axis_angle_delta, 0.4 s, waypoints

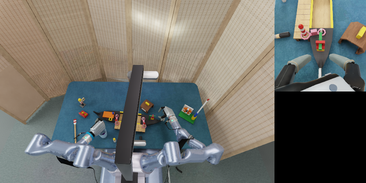R 378 -223 178, 4 66 -75, 100 -8 -3, 34, tips 3 71 132, 5 128 139, -7 87 84, -25 86 81, -44 91 80. L 278 269 203, 66 41 -63, 52 -86 -2, 14, tips -1 74 134, 1 114 141, 11 83 87, 29 83 82, 48 89 80. Camera -164 -31 1333, 55 0 -83, 2 -100 2

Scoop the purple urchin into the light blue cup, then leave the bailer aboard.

right position: 0.0 0.0 0.0; rotation: -0.38 -0.66 -0.65 0.1; gripper: 4.0; thumb: 0.0 0.1 0.0; index: 0.0 -0.1 0.0
left position: 5.2 -1.5 0.8; rotation: -0.77 0.42 0.48 3.1; gripper: 0.0; thumb: 0.0 0.0 0.0; index: 0.0 -0.1 0.0
